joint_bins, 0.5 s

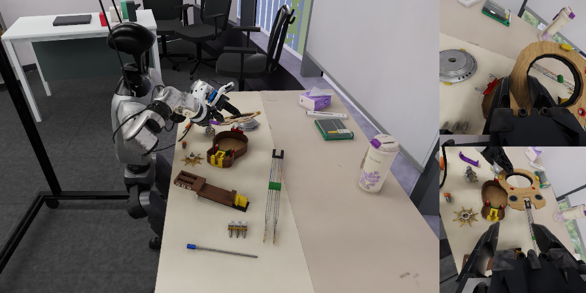R joints -82 -93 36 -44 81 61 21, 255 -88 226, 50 52 -69, 86 -31 40, 56. L joints -35 10 15 -27 -104 68 85, 344 105 144, 83 -16 -54, 11 -90 43, 27. Camera 257 -963 768, 1 81 -59, 100 -2 0

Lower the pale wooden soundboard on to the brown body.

128 128 128 128 128 128 128 176 129 133 107 123 140 115 105 50
